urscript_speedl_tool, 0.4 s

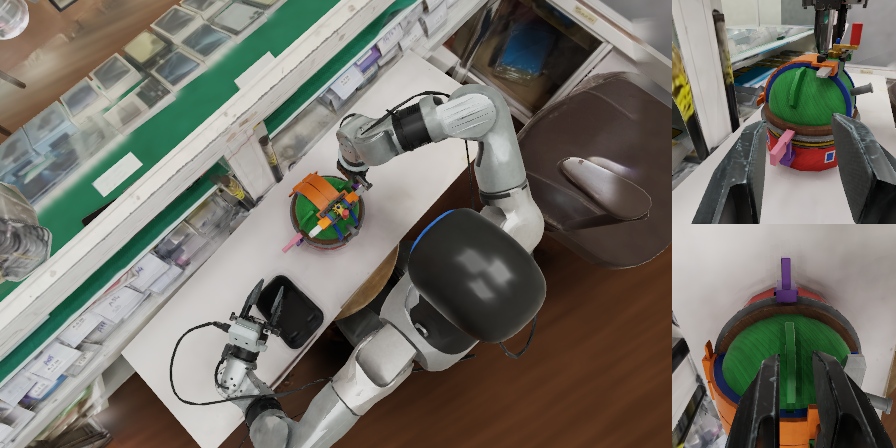R 32 765 287, -1 100 0, 67 0 -74, 16. L -123 762 66, 35 -5 93, 94 0 -35, 33. Camera 919, 0 97 24, 100 0 0

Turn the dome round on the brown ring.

speedl(in_tool([0.000, 0.000, 0.002, 0.00, 0.00, 0.00]), a=5) # right
rq_move(207) # right
speedl(in_tool([0.000, 0.000, 0.000, 0.00, 0.00, 0.00]), a=5) # left
rq_move(155) # left
